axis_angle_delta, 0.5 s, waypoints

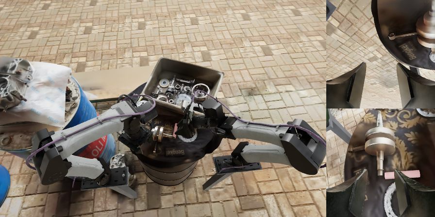R 168 -49 107, 22 90 -37, 92 -32 -23, 44. L 89 113 132, 0 2 -100, 75 -66 -1, 51. Camera -180 39 865, 52 -3 -85, -10 -99 -2

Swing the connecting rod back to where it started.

right position: 0.1 0.0 0.0; rotation: 0.27 -0.63 -0.73 0.4; gripper: 4.5
left gripper: 5.2
